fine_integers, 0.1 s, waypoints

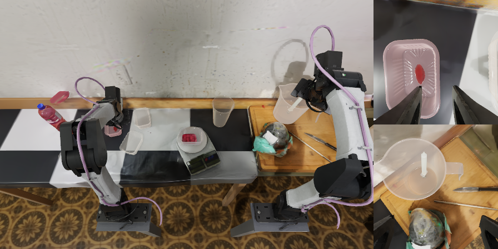R 352 -412 294, 42 -37 -83, -65 -76 1, 89. L 404 385 77, 35 21 -91, 21 -97 -14, 32. Camera -120 44 883, 53 2 -85, 0 -100 -2
35188,-41232,29438,26416,-9788,8038,8923,40379,38519,7715,-28927,-2754,-5624,3211

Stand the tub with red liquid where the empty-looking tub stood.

35471,-41178,29247,26428,-9781,7968,8960,40626,38546,7749,-28876,-2839,-5880,3246
